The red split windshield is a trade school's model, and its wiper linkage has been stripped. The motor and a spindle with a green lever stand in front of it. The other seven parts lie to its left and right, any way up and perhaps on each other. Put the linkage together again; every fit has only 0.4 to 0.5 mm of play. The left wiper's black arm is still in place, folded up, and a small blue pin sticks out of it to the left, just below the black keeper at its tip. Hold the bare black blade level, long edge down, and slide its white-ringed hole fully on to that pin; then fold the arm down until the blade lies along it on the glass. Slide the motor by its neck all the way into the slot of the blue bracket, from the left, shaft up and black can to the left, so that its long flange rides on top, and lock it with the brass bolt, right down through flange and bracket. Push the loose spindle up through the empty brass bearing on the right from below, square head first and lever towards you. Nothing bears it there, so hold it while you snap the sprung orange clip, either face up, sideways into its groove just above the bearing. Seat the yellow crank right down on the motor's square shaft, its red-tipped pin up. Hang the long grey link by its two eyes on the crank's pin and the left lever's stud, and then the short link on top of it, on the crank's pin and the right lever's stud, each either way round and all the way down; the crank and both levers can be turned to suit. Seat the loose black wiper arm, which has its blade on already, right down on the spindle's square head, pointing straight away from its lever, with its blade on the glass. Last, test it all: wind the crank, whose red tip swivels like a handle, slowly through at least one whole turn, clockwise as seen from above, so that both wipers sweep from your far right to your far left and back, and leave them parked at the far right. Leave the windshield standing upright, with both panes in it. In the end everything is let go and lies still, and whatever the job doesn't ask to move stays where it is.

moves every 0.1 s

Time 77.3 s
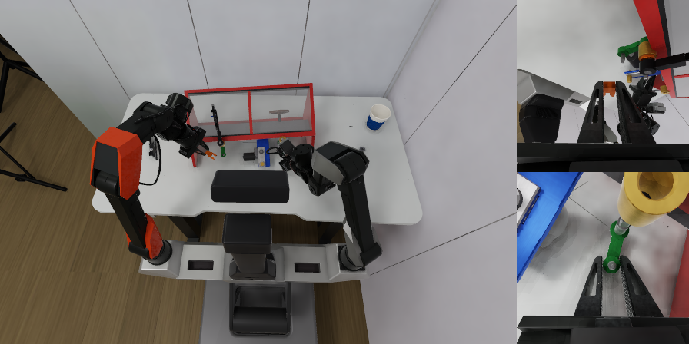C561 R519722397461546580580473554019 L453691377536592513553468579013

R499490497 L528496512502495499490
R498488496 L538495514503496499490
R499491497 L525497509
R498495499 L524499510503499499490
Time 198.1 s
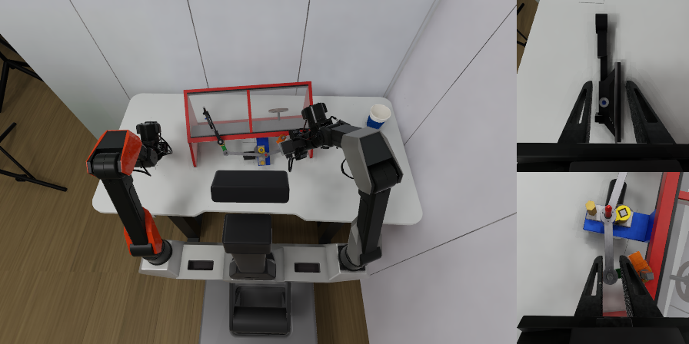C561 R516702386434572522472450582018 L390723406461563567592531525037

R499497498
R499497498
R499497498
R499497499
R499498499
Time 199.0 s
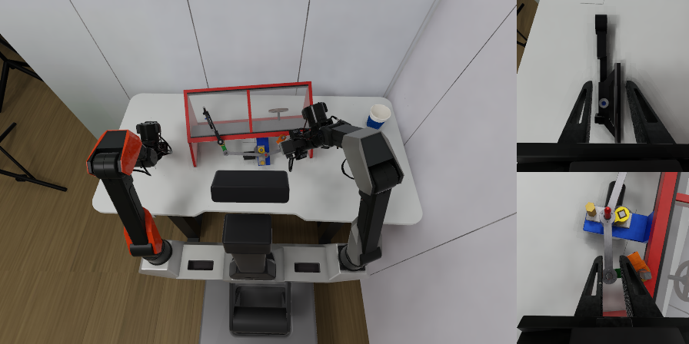C561 R516702386434572522472450582018 L390723406461562568592531524031

L500500500500501501463
L500501499501500500476
L500500500501500500476
L500500499500500500476
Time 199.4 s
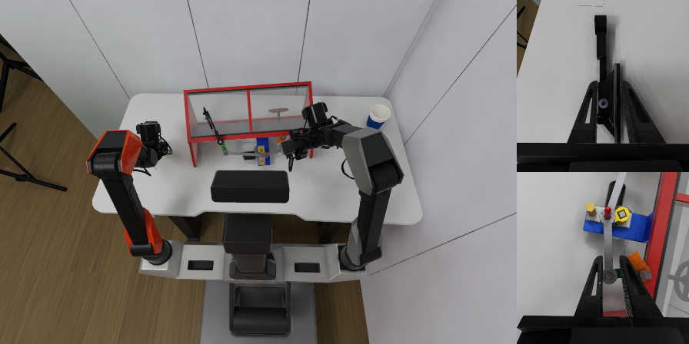C561 R516702386434572521472450582018 L390722407461562568592532524025

hold
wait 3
R500500500500500500505 L502487499500501500490
R500500500500500500505 L505474499501502501490
L515466498505507504490
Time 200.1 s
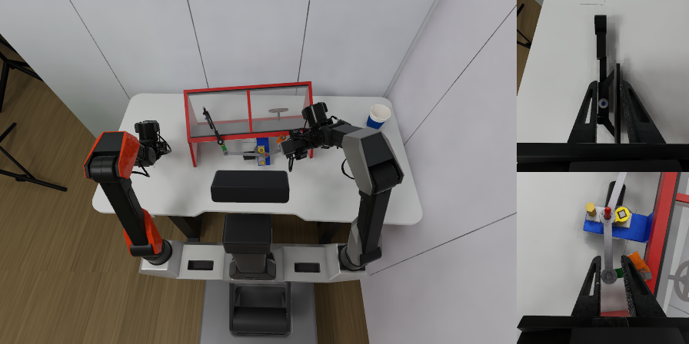C561 R516702386434572521472450582022 L390720405461564567592532523025

L525466498508512507490
L524479496505510505490
L524482493505510505490
L527478491506513507490
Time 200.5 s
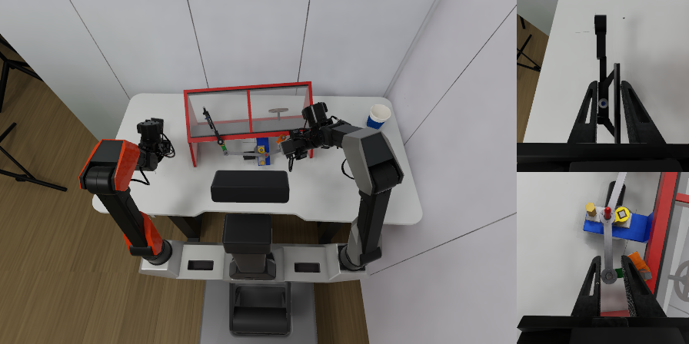C561 R516702386434572521472450582022 L399709403468554578592539511025

L523482492505510505490
L523481490507510505490
L525480487508512507490
L522484488506510505490
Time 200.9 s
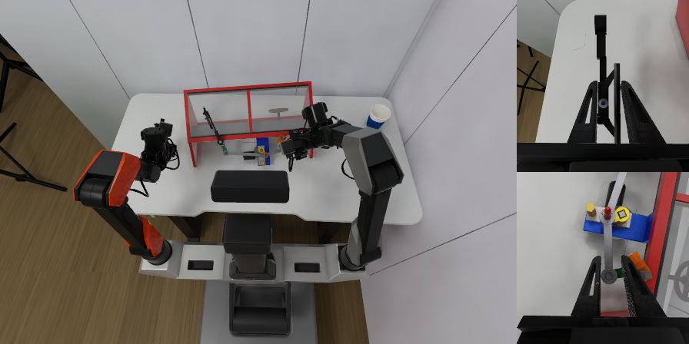C561 R516702386434572521472450582022 L407703399476545586589545501025

L521482488507510505490
L524480484507512507490
L520484486506509505490
L519482485508510505490
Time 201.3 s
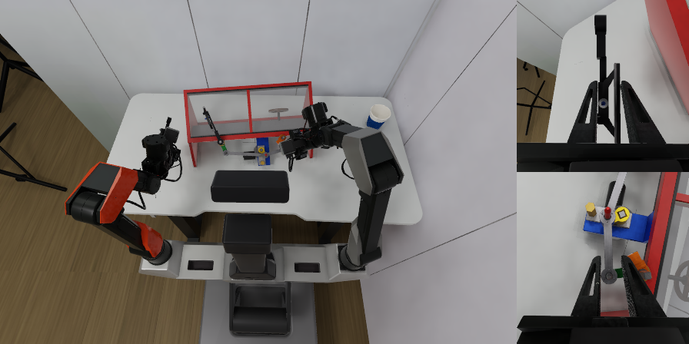C561 R516702386434572521472450582022 L413697394483537591586551495025

L522482481508512507490
L517486484506509504490
L518486485506510505490
L520487483507513508490
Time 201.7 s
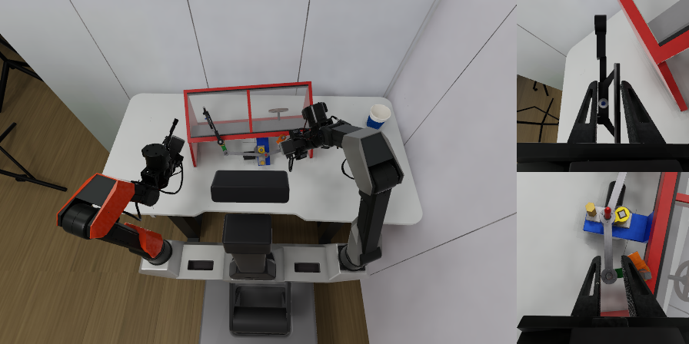C561 R516702386434572521472450582022 L420692387494528596578561487025

L524486481507516509490
L523488483506516510490
L521491486505516510490
L521493488505516510490
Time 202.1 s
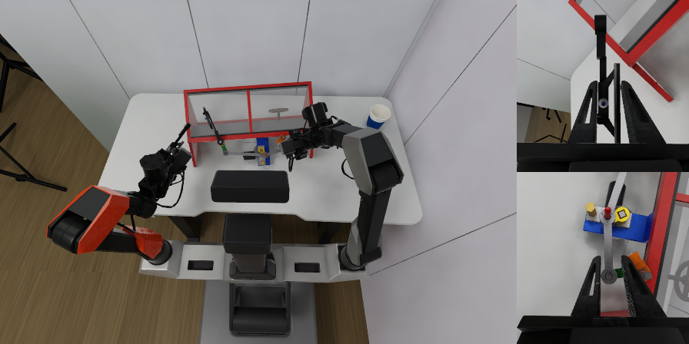C561 R516702386434572521472450582022 L428688381512521597564573476025

L519495490504515511490
L520496491504515511490
L519496492504514511490
L519497493504514511490
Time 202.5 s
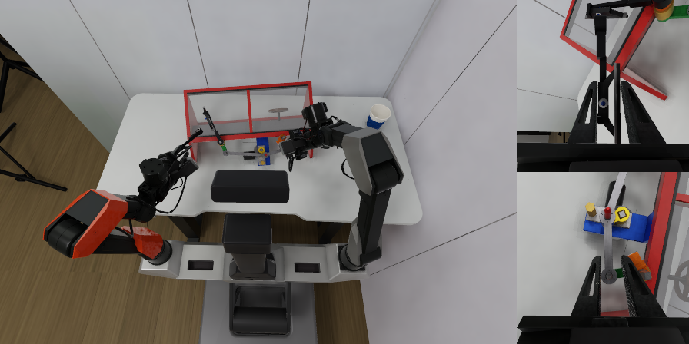C561 R516702386434572521472450582022 L435687378528520594545584469025

L520497494504515511490
L519498495503515511490
L519499495503514511490
L518498496504514511490
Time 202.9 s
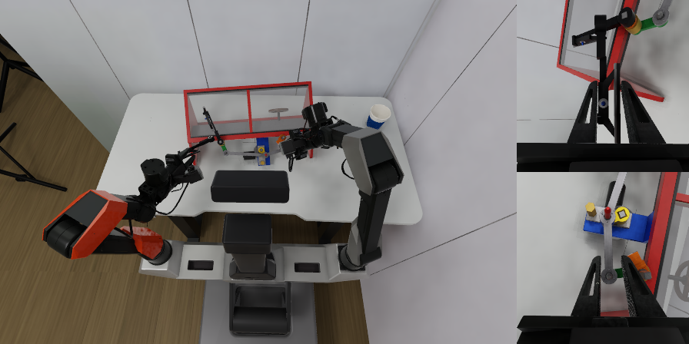C561 R516702386434572521472450582022 L441688376543522588523591465025

L519498496505515510490
L518499496505515510490
L517500497505514510490
L516499498505514510490
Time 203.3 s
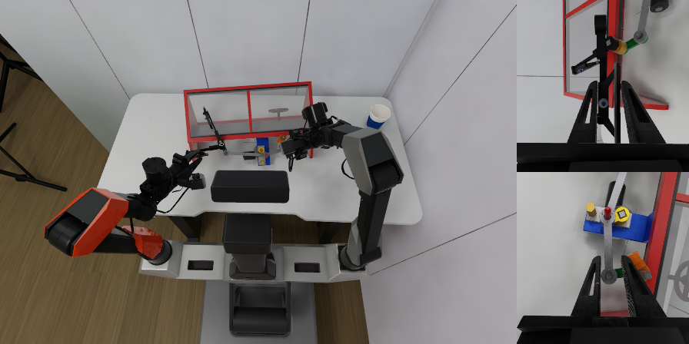C561 R516702386434572521472450582022 L448689373557524578502595469025

R491493491495505501500 L516500497505514510490
R482487481490511501500 L516499497506514509490
R483488484495506501500 L510498498504508505490
R483486483496506501500 L509499498504508505490
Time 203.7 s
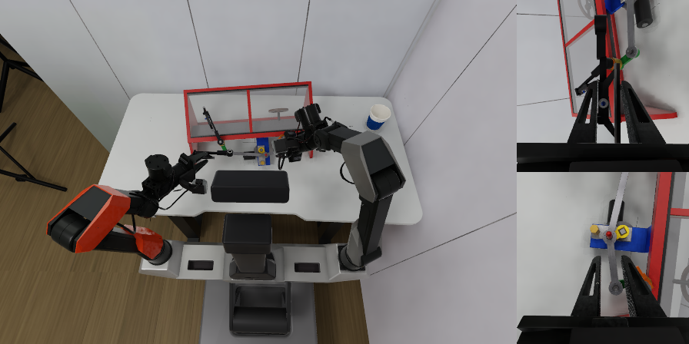C561 R511698381435573522483458589022 L453689372567527570487596476025

R484486480491512501500 L514499495506513507490
R479482473490513503500 L516498494507515508490
R479479473492513504500 L515499495507515508490
R480482474492513503500 L514498494508515506490
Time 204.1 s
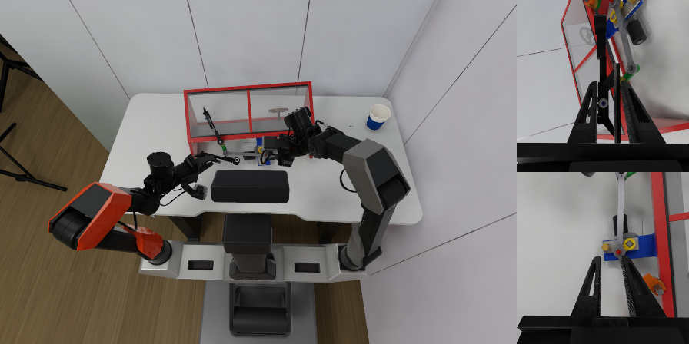C561 R504691372437574525504471596022 L459689368577528557472596490025

R479485474491512503500 L513498494508515506490
R477490477490512502500 L513498493508515506490
R475493480490513502500 L513496493509515505490
R473496483491512501500 L512497493509514504490
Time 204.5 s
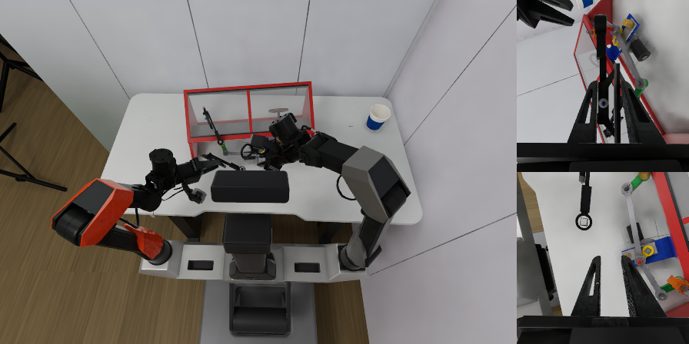C561 R495687365440575527525486596022 L464689365586529542464593509025

R474499486492510500500 L509497494508511503490
R478502489494507499500 L507498495506509502490
R482502491496506499500 L504498498503505501490
R486502492496505500500 L502498501
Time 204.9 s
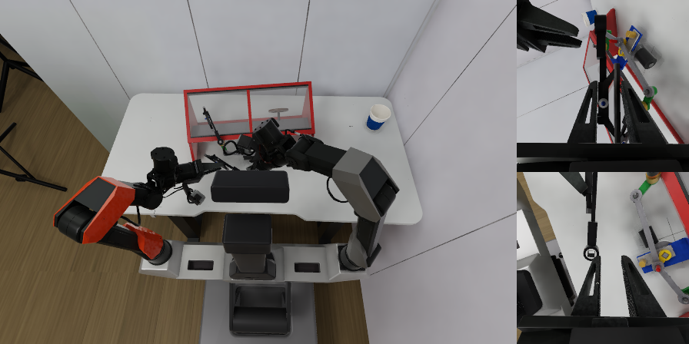C561 R488687361443577528536493593022 L466689363589529535464591518025

R488502493497504500500 L501498501
R491502496498503500500 L501498501
R491502496498502500500 L501498501
R492502496498503499500 L501498501
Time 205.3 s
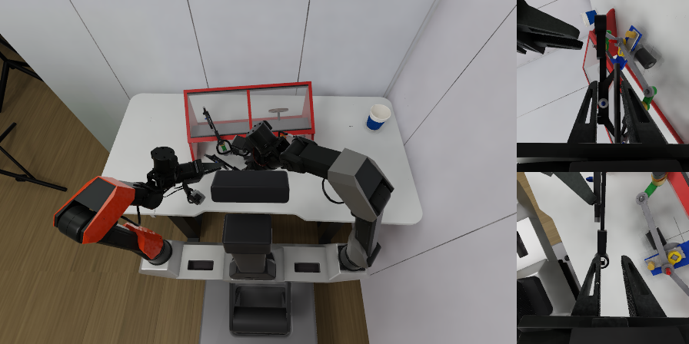C561 R485687359443578528540497591022 L466689363589529535463591518025

R492502496498503499500 L501498501
R492501496498503500500
R495501498
R498501499
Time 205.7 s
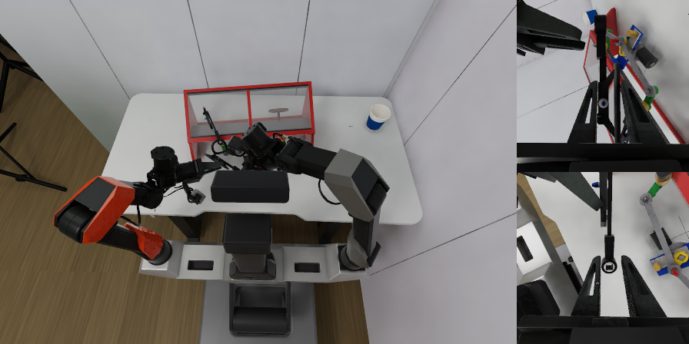C561 R482687358445578528544499590022 L467688363589529535463591519025

hold
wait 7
R497505501500500501500
R494510502499500502500
R494512502
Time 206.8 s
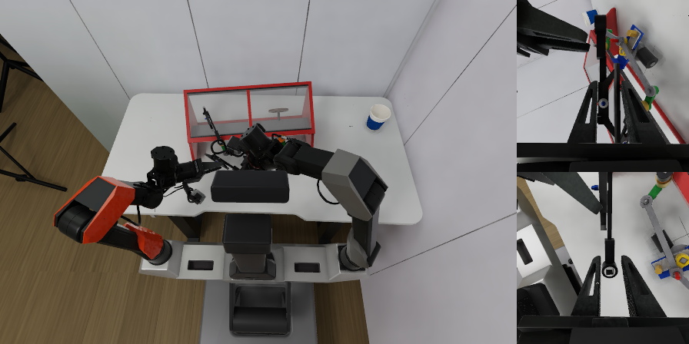C561 R481689359444578528544499590022 L467688363589529535464591519025

R496512502498499501500
R497508501
R498507502
R497507502
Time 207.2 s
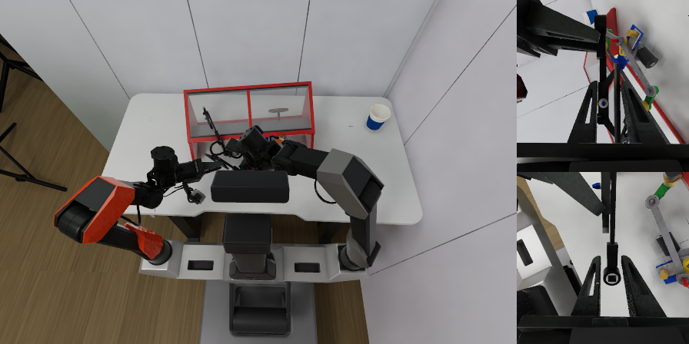C561 R479692359443578527543501590022 L467688363589529535464591519025

R496507501
R497507501
R499504501
R499502500
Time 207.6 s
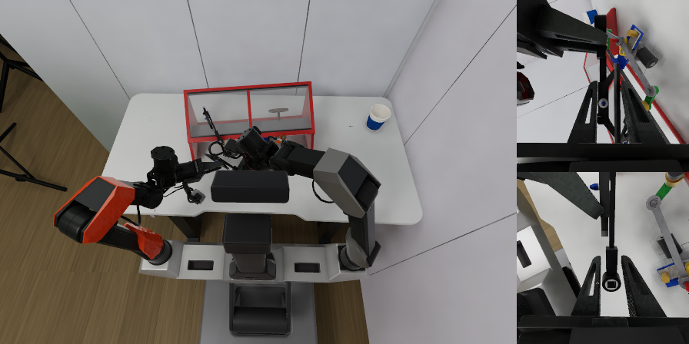C561 R478694360443578527544501590022 L467688363589529535464591519025

hold
hold
R500501500500500500478
R500501500500500500478
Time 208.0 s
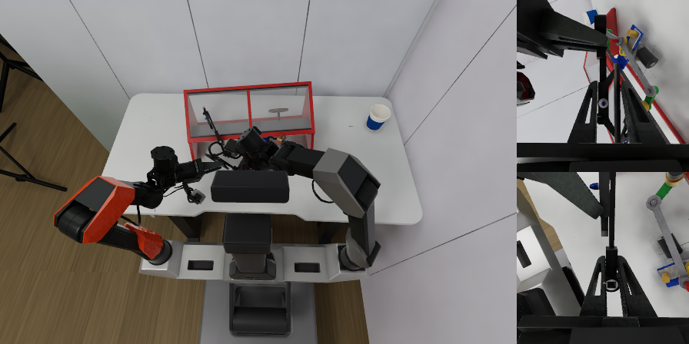C561 R478694360443578527544501590012 L467688363589529535464591519025

R500500500500500501489
R500500500500500501489
R500500500500500500489
hold
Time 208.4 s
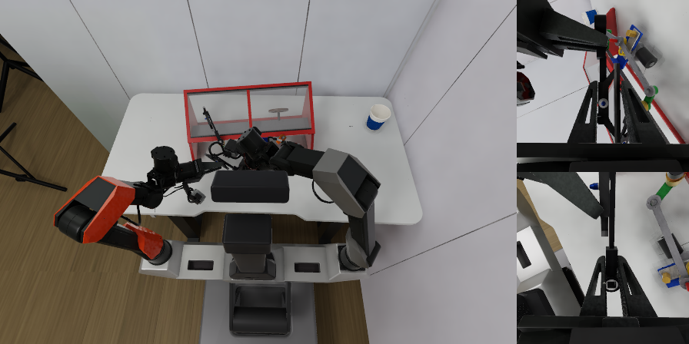C561 R478694360443578527544501590012 L467689363589529535463591519025

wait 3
L500500499500500499514
L500500499500500499508
L500500500500500500506
L499502500
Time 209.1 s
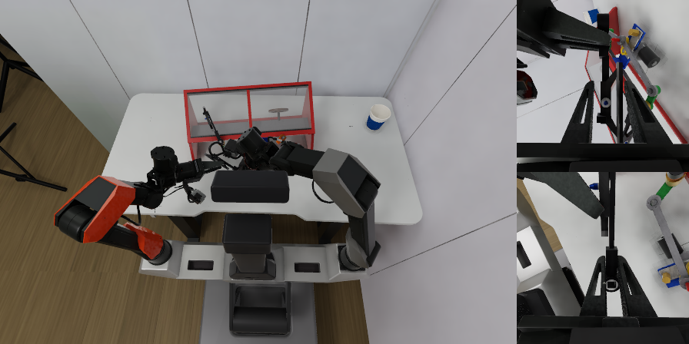C561 R478694360443578527544501590012 L467688363589528535464591519033

hold
hold
hold
L486497496500498501500
L472493492499497501500
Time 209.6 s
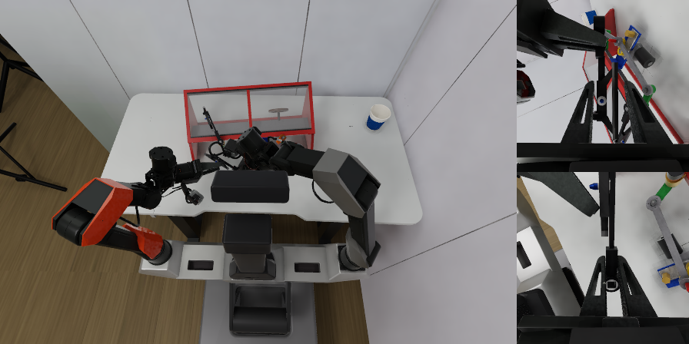C561 R478694360443578527544501590012 L465689363589529535463591518033

L474491494500497500500
R509498513501506500490 L480498505498492503500
R517496525503513499490 L484507512495488507500
R518496527503513499490 L488506511496489506500
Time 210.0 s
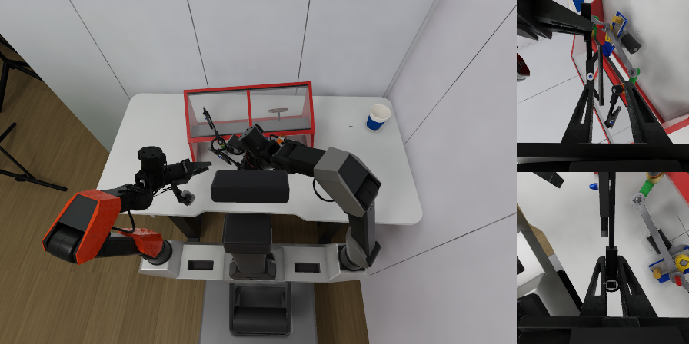C561 R481694365446578533552499586012 L456689363583536543456589510033

R519495526503513499490 L488505509496490506500
R522494529503515499490 L486509509495488507500
R519495524502512499490 L489506507496491506500
R520495524503512499490 L488506506496491506500
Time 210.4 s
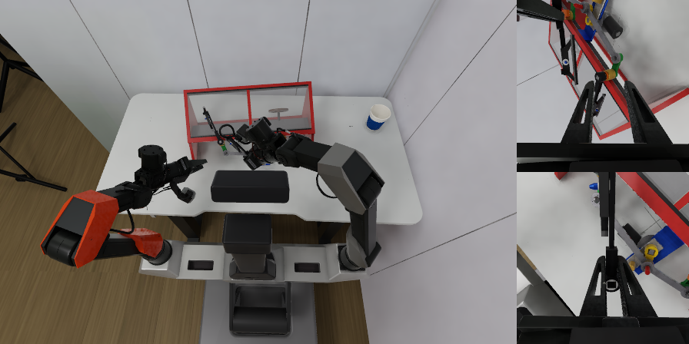C561 R488692374454577544565495576012 L451692367572546552448585497033

R524494526504514499490 L484507507495489508500
R521495522503512499490 L488505505496491506500
R523495521503513499490 L487504503497491507500
R526494524503515499490 L482506502496489509500
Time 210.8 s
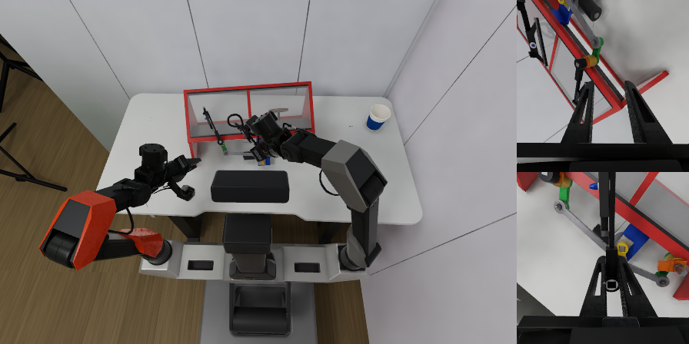C561 R497691382465576554577491563012 L444695369558556559440578484033

R523495520503512500490 L487504501496492507500
R524494520503512500490 L486503501497492507500
R528493522504515499490 L481505500496490509500
R525495519503512499490 L485503499497492507500
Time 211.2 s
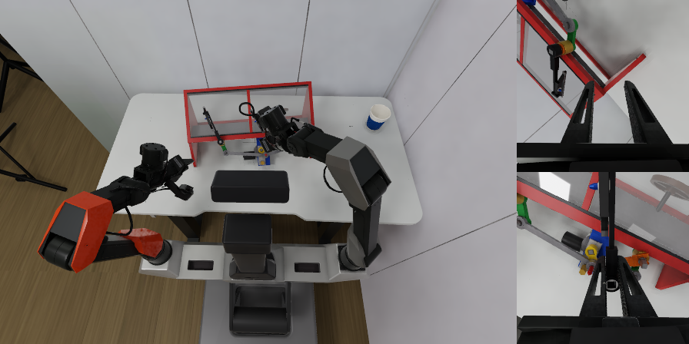C561 R505689389475574562586488549012 L438697370544564563435571473033

R525494518503512499490 L484501498497492508500
R528494519504514499490 L479502497496490510500
R524495516503511500490 L484501497497493508500
R512503510501505500490 L484499496498493508500
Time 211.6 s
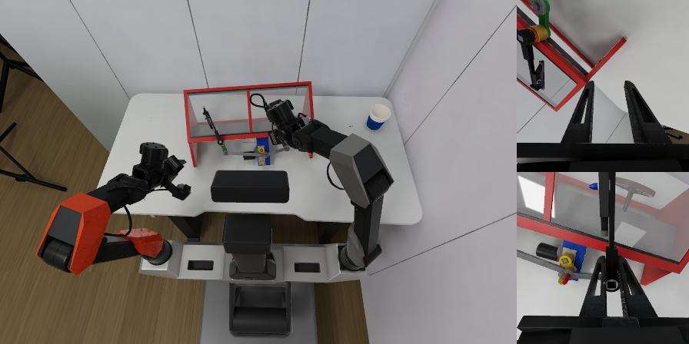C561 R514688395485572568592485535012 L430698369526572564430560461033

R504508506 L481499495497492509500
R502511505 L483498495497492508500
R503509503 L486498496498494507500
R503505502 L490498496499496506500
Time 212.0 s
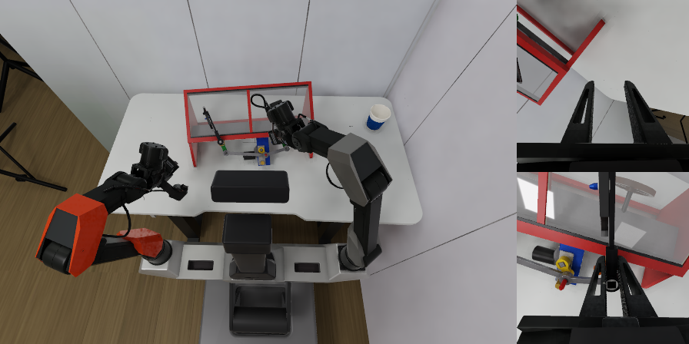C561 R515690397486572568593485535012 L423697367511576564429551452033

R503502501 L492498497499497505500
R503501501 L494498497499497504500
R503501501 L494498497499497503500
R502500501 L494498497499498503500
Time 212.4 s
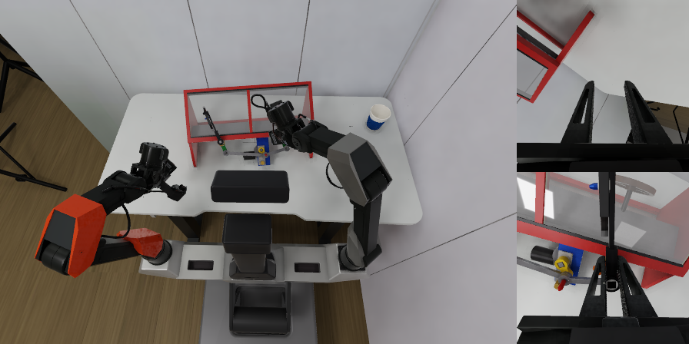C561 R515690397486572568593485534012 L420697366505577563428547448033

L493498498499498504500
L494499498499498503500
L498499499
hold
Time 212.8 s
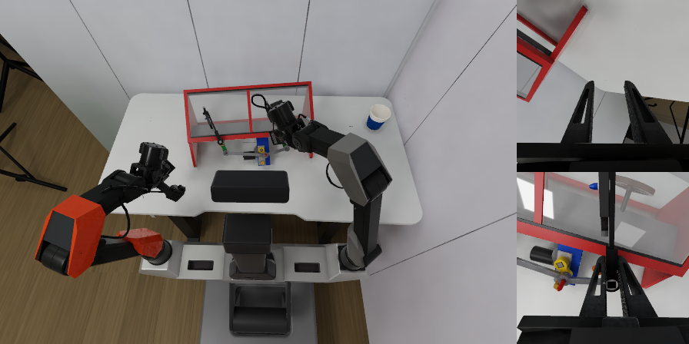C561 R515690397486572568593485534012 L418696365501578562428544446033

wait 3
R501500500
R500501501500499499490
R500502501
R500503501
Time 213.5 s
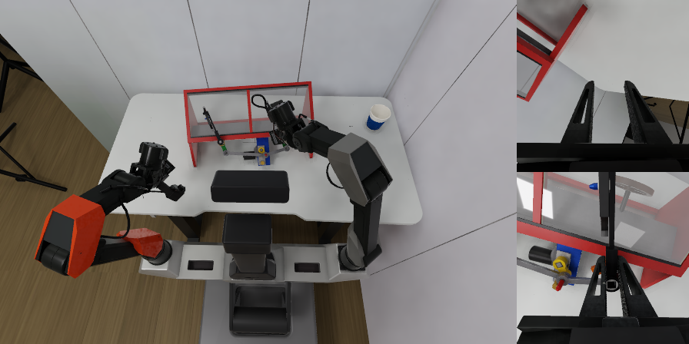C561 R515690397487572568593485534012 L418696365501578562428544446033

R500503502
R500505502499499499490
R500505502
R499506503
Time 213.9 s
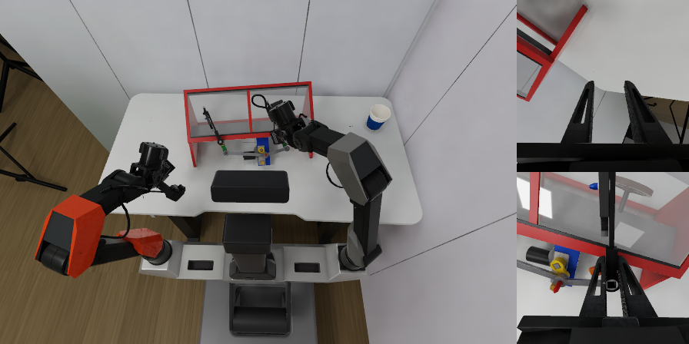C561 R516691398487572569593484534012 L418696365501578562428544446033

R498506503
R499507502
R499506501
R499506501
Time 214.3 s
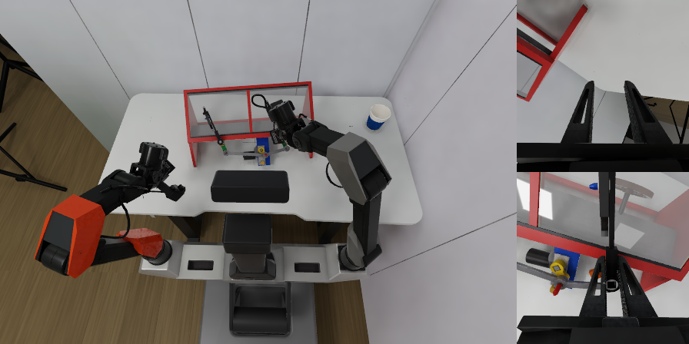C561 R516691398486571569592484535012 L418696365501578562428544446033

R499506501
R499506501
R500506501
R500506501
R500505501
R500506501
R500505501
R500505500
R500506501
R500506501
R500506501
R499499497
R499493494
R499490492500499499490
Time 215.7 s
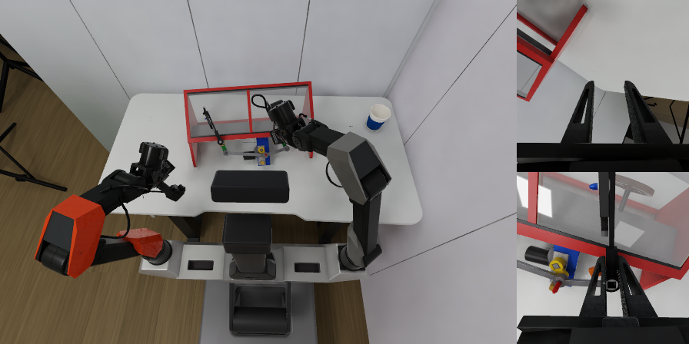C561 R516691398487572568592484535012 L418696365501578562428544446033

R498487492501498500490
R498491495
R499496499
R500500500
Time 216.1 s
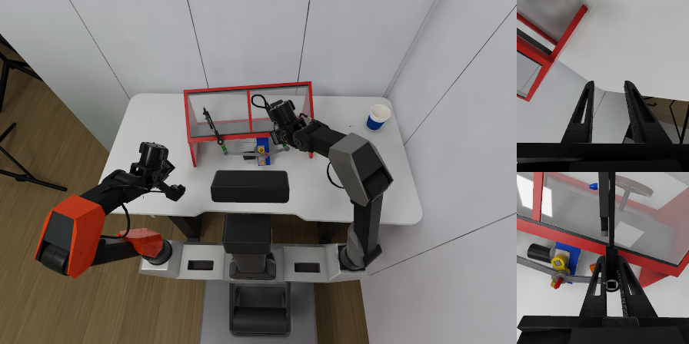C561 R516690397486572568592484536012 L418696365501578562428544446033

R499502500
R498502501
hold
hold
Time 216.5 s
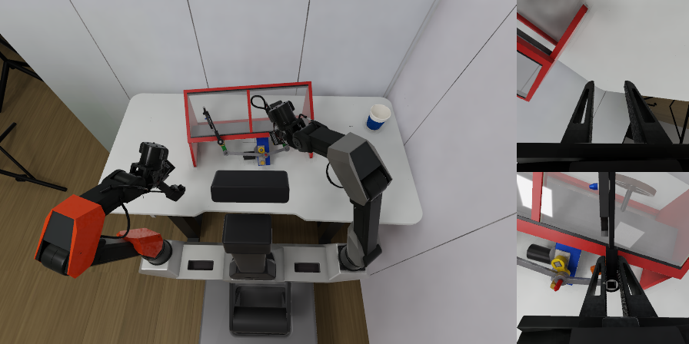C561 R515691397486572568592484536012 L418696365501578562428544446033

R500498499
R500497499
R500497499
R500497499
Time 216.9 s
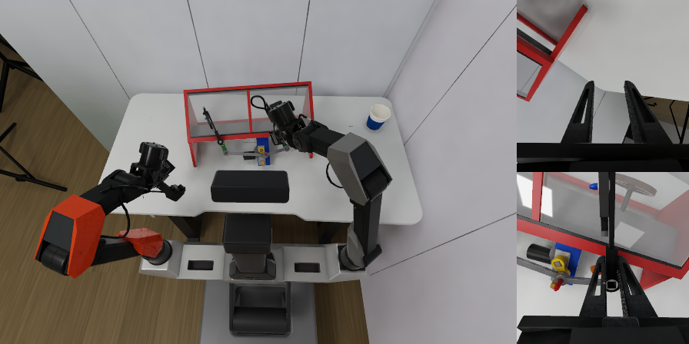C561 R515691397486572568592484536012 L418696365501578562428544446033

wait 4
R500500501
R499500502501501501490
R499501502
R499502502
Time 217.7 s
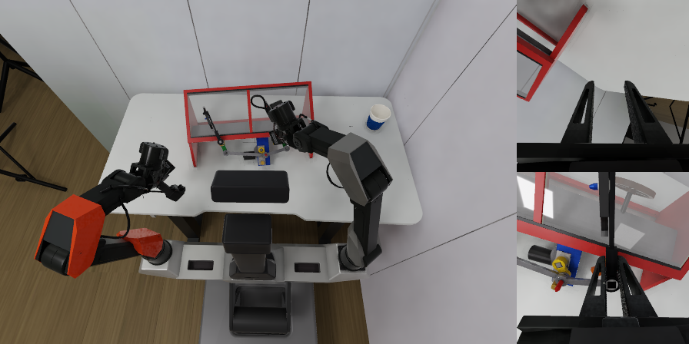C561 R515691397485571569592484536012 L418696365501578562428544446033

R500502501
R500502501
hold
hold
hold
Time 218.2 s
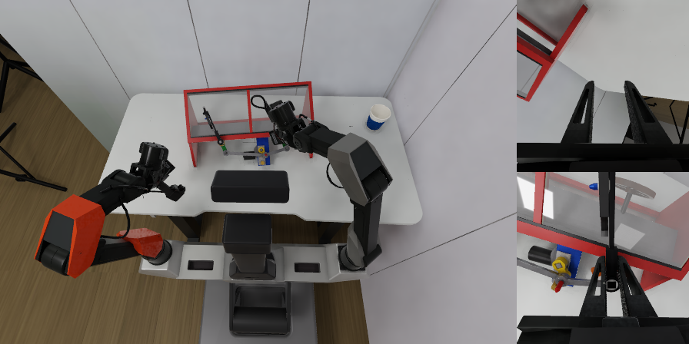C561 R515691398485571569592484536012 L418696365501578562428544446033

R500502501
R500503502
R500504502
R500504502
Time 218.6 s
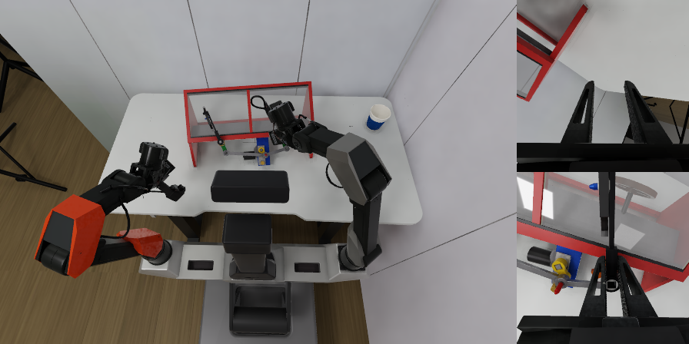C561 R515691398485571569592484536012 L418696365501578562428544446033

R500504502
R500504502
R500504501
R501502501
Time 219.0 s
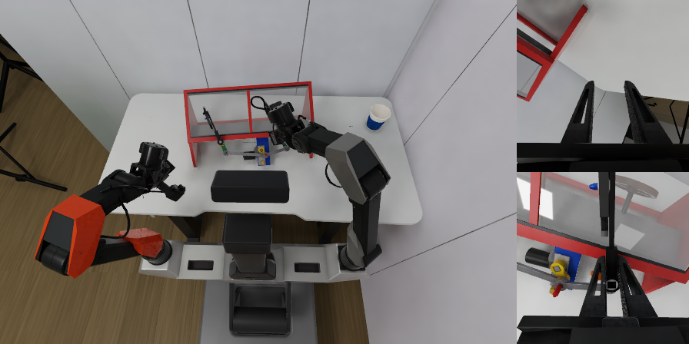C561 R515693399486571569592484536012 L418696365501578562428544446033

hold
hold
R500503501
R500505503
R500506504
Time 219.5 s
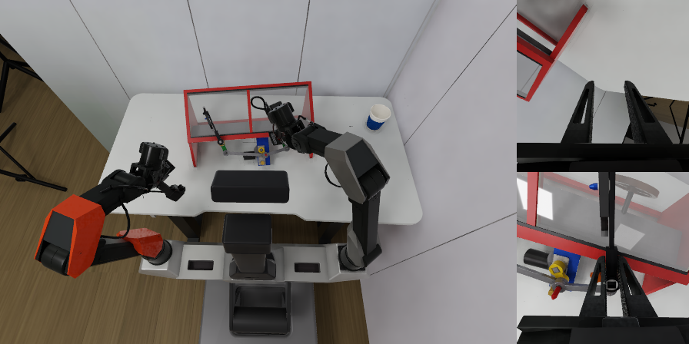C561 R515694399486571569592484535012 L418696365501578562428544446033

R500506504
R500504502
R500502501
hold
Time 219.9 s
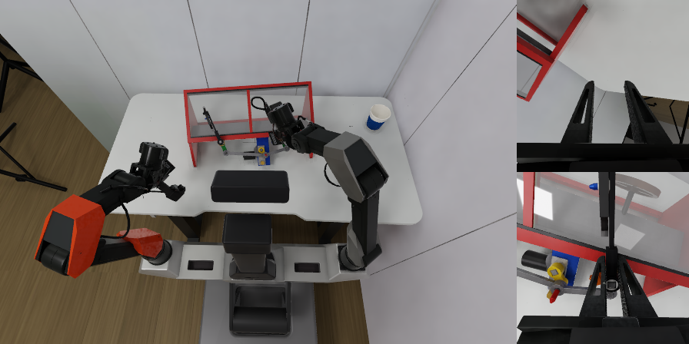C561 R515695400486571569592484535012 L418696365501578562428544446033

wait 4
R500501500499500500514
R500501500499500500511
R500501500500500499509
hold
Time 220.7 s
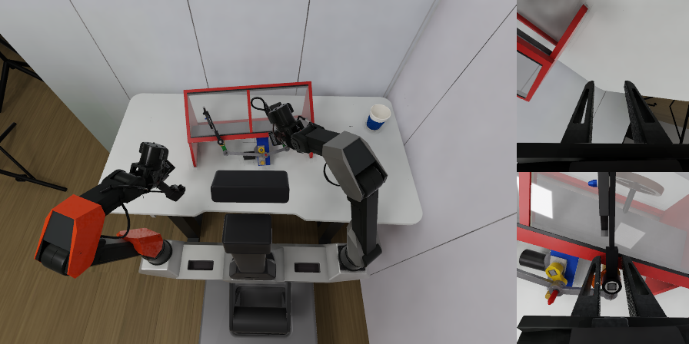C561 R515696400486572568592484535022 L418696365501578562428544446033

R500498499
hold
R500487487499501500500
R501475474
R489480468496502502500
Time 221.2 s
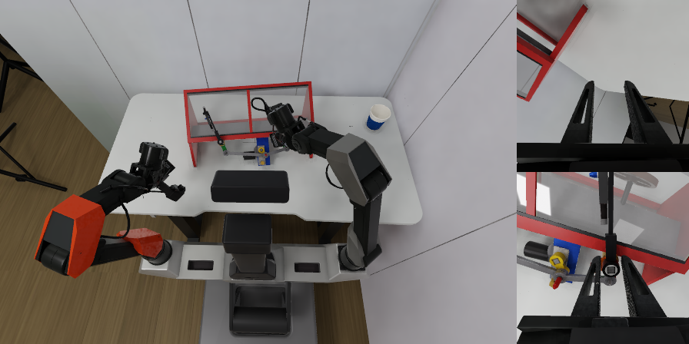C561 R515691394488573567593485534022 L418696365501578562428544446033

R480494469492503502500
R483505480493501499500
R485510484494501497500
R485510484493503498500
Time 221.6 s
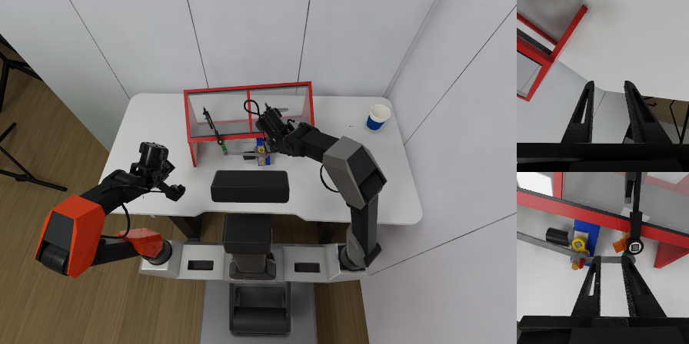C561 R510692386490579560594488531022 L418696365501578562428544446033

R483510484493502498500
R489507490496500499500
R492507494497500498500
R493508494496501498500
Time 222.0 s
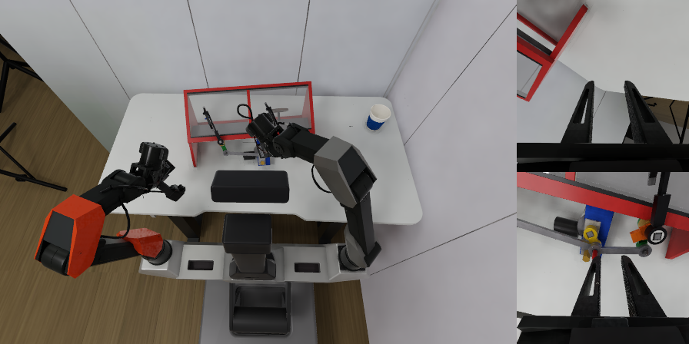C561 R506695382493583555595488530022 L418696365501578562428544446033

R491509495496501498500
R493508495497500498500
R494507496497500499500
R495506496
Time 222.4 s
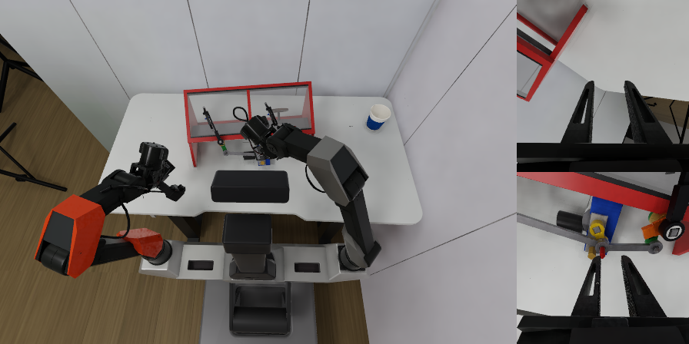C561 R504698381495585552595487530022 L418696365501578562428544446033

R494506496497501499500
R494506495497500499500
R495504497
R498502498
